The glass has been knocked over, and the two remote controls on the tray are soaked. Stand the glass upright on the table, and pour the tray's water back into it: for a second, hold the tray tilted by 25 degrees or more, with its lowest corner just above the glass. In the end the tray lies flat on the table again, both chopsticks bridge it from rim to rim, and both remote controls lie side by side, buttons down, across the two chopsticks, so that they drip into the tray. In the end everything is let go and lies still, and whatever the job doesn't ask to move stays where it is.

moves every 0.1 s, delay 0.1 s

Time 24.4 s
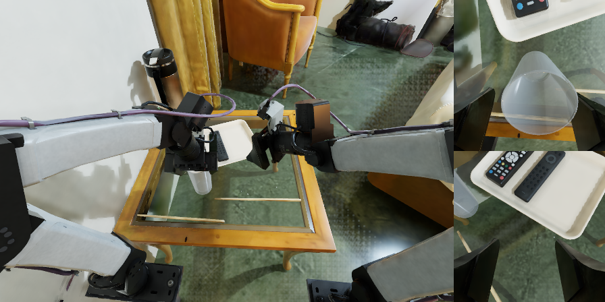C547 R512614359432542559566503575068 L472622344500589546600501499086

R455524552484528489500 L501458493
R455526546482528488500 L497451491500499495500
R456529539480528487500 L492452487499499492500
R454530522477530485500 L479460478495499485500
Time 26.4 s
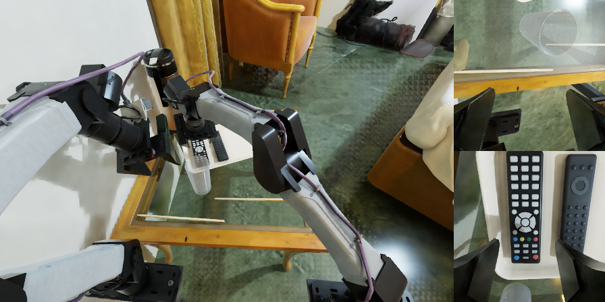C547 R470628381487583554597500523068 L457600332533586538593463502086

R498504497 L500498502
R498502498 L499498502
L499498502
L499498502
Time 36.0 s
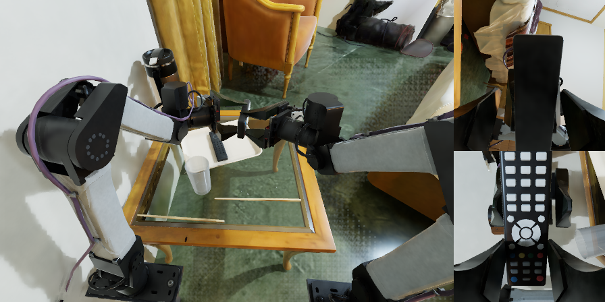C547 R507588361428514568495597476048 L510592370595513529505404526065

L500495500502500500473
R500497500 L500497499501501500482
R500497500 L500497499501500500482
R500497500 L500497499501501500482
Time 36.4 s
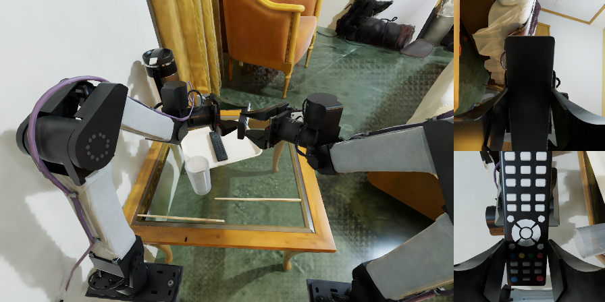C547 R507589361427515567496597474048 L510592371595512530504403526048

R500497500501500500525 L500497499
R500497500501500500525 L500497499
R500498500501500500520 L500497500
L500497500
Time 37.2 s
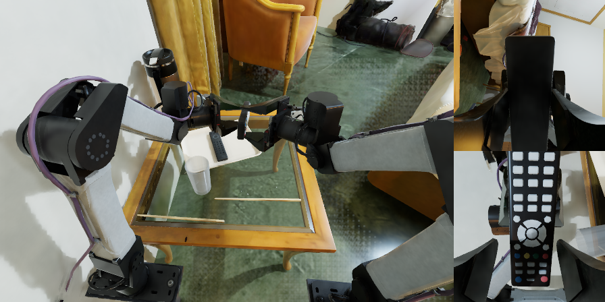C547 R507588361427513567495597476072 L510592371594513530505403526048

R506503498 L494497501
R508507500500498494500 L482498500503500506490
R508512501500496489500 L471500497504501511490
R498521505501491478488 L453502493506502521490
R489528508502487470488 L443506489508503528490
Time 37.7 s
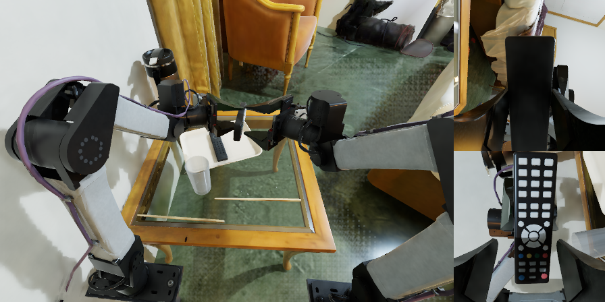C547 R510588363429516569500597477070 L506592371593519532511403523048

R481539510502484463493 L437515481507505536490
R478556509499483457500 L436525472505506540490
R475568505497483454500 L434534468502505544490
R477570504497484452500 L431537465501505545490
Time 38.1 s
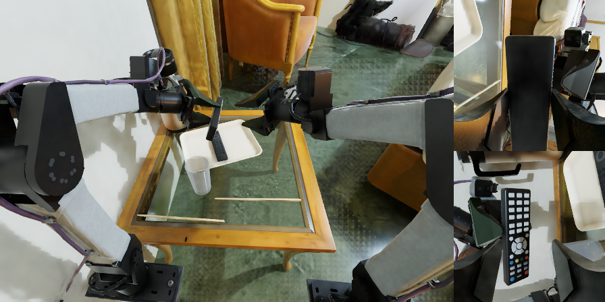C547 R505591371429532562531594488060 L488591371583542537543410508048

R482569504498485451500 L429534465502504546490
R485567505498485450500 L427528467503504546490
R488566504498485449500 L430530470504504545490
R491565503498485449500 L432532475505504544490
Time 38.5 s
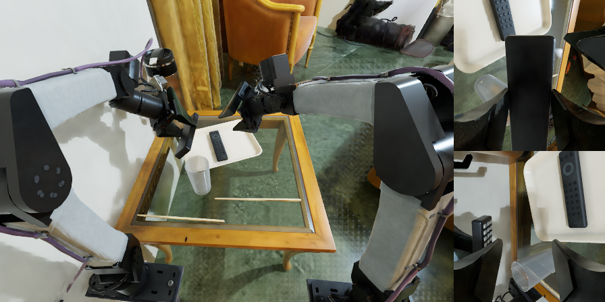C547 R495603378439557555568574498060 L467598364557571541577437502048

R494565501498485448500 L440547480504503541490
R496564501498485448500 L445564481502502539490
R500561499498486450500 L453577486502500535490
R504557496497487452500 L459576496505500532490
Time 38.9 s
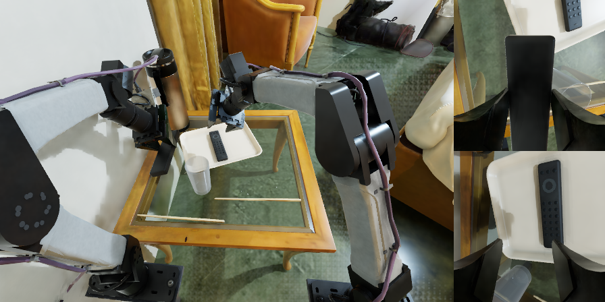C547 R486615386460575553591539512060 L451611357528586544596471496048

R510548491495490460500 L469562504507501525490
R514539489495493467500 L477548511509501520490
R519530485494496476500 L483532514508500513490
R519524484493497482500 L489526511505499508490
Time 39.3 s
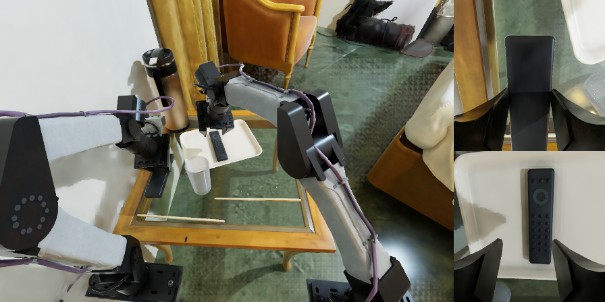C547 R483624388479583552597511521060 L443630354509588547600494493048

R515521484493497487500 L492522506502499505490
R511520486494497489500 L495522502
R509520487494498490500 L497526499
R508520486494498491500 L497530496497500501490
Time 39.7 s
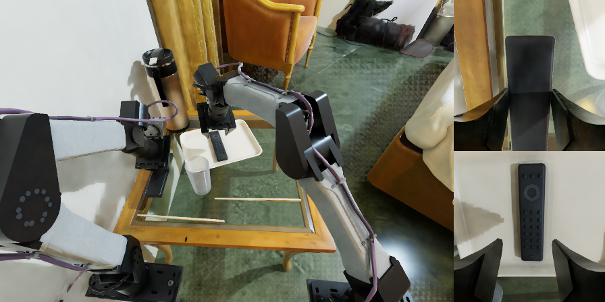C547 R486624388484584552598505522060 L442633357505585552600499493048

R506519487494498492500 L498529495497500501490
R503513489495498495500 L498526495497500501490
R502508493497499497500 L498520496
R501502497 L498517496
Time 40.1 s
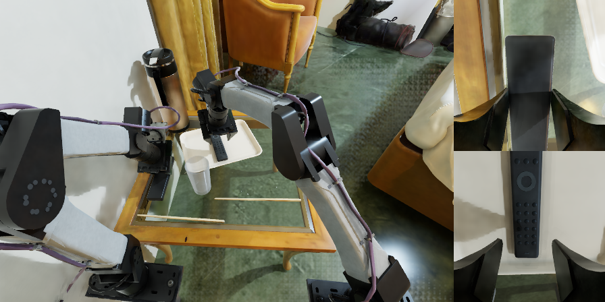C547 R488629385489588547597500523060 L442637358505586551600499493048

L498516494497499501518
L498517493496499501518
L498515493496499501515
L498510494497499501500
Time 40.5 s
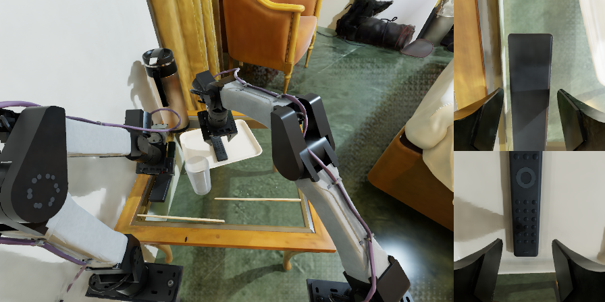C547 R488630384490588546597499523060 L441639358504586551600499493065

L498504496
L499501498
hold
hold
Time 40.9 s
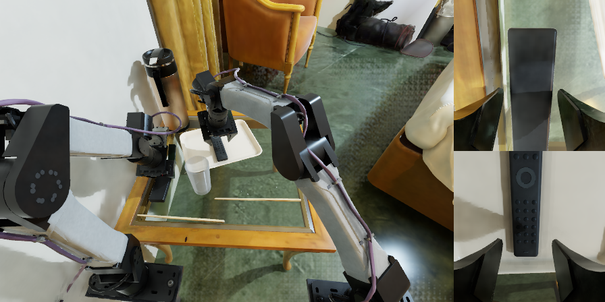C547 R488630384490588546597499523060 L441641357503587550600500493065

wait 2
L500499499
L500492499
L500485499
L500473499
L500460502
L500455506
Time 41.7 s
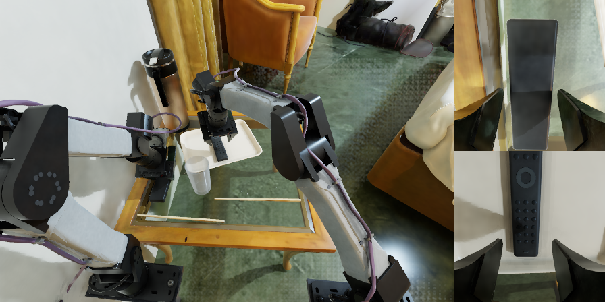C547 R488630384490588546597499523060 L441640355503588547600500494065

L500459505
L500473499
R499498501 L500482497
R499498501 L500486498
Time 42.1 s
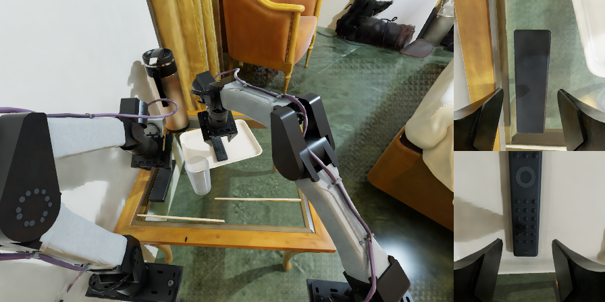C547 R488630384490588546597499523060 L441631356503587549600500494065

R499498501 L500485501
R499498501 L500484504
R500498501 L500484506503500500500
R500498501 L500483507504500500500
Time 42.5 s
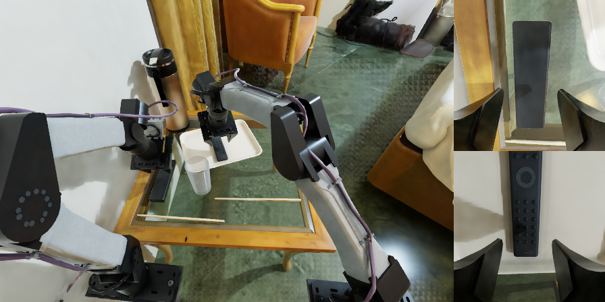C547 R488630384490588546597499523060 L441631355503588547600500494065

R500498501 L500486506504500500500
R500498500 L500492502
hold
hold
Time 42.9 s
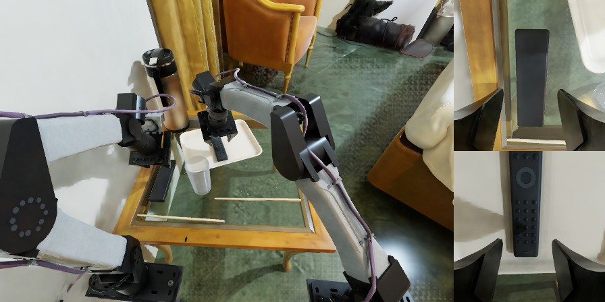C547 R488630384490588546597499523060 L441627356503587550600500494065

hold
hold
hold
R500502500
R499506501
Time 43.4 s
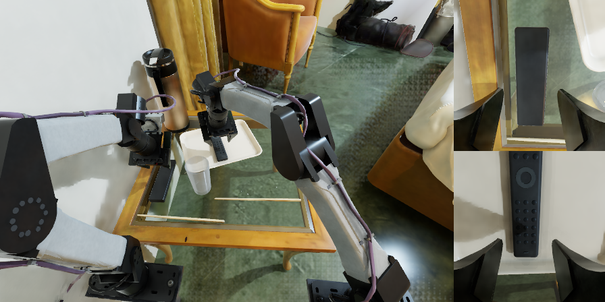C547 R488630384490588546597499523060 L441627356503587550600500494065

R499515501
R498522502
R498527501
R497526503
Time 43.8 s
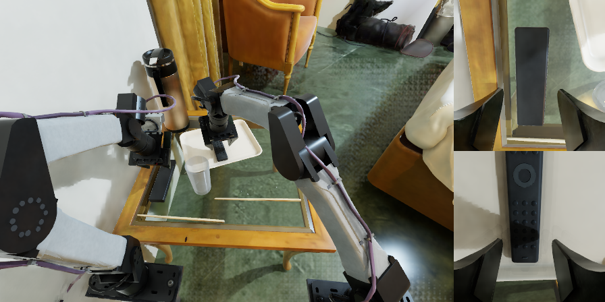C547 R488635383490589545597499523060 L441627356503587550600500494065

R496519504
R495513505
R496508504
R497508502
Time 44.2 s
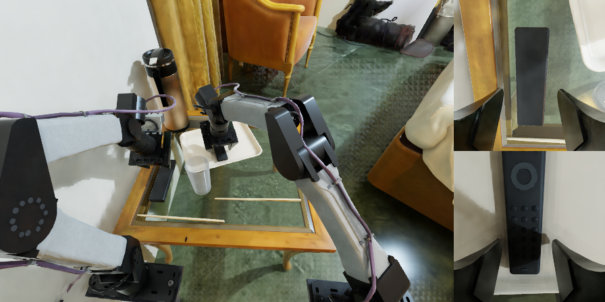C547 R488640384489588546597499523060 L441627356503587550600500494065

R499509500
R500509499
R500509499
R500509499
